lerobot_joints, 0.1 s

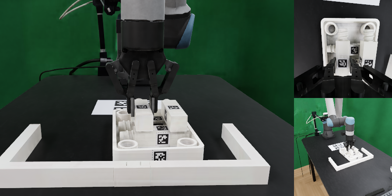R joints -197 -74 118 -134 -90 -197, 519 -21 71, 0 0 -100, 0 100 0, 28. Camera 1030 -74 232, -96 12 -27, 12 99 1
{"j1.pos": -197.3, "j2.pos": -73.5, "j3.pos": 117.7, "j4.pos": -134.2, "j5.pos": -89.9, "j6.pos": -197.4, "grip.pos": 33}

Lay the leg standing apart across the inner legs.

{"j1.pos": -197.3, "j2.pos": -74.1, "j3.pos": 117.6, "j4.pos": -133.4, "j5.pos": -89.9, "j6.pos": -197.4, "grip.pos": 50}
